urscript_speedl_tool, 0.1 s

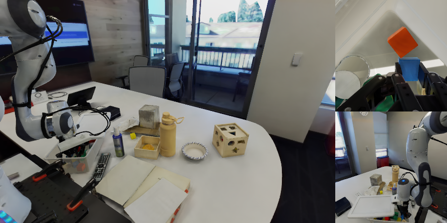R -490 616 653, 4 100 -6, -68 -2 -74, 29. Camera 643, 0 44 90, 100 1 0

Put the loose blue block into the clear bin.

speedl(in_tool([0.015, 0.012, -0.020, -0.01, -0.01, 0.06]), a=5)
rq_move(137)
